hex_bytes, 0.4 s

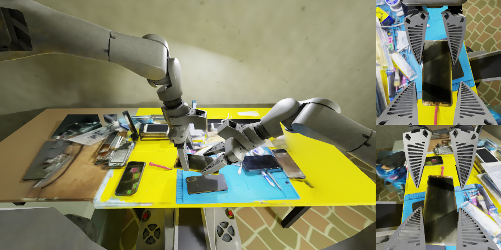R 76 489 391, -63 77 11, 17 0 99, 82. L 8 465 401, 20 98 -4, -18 0 -98, 101. Base. Camera 575, 1 61 80, 100 -1 0

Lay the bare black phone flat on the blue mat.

6D48136AC7A480F820A856EB84167480588C7E6259800800800
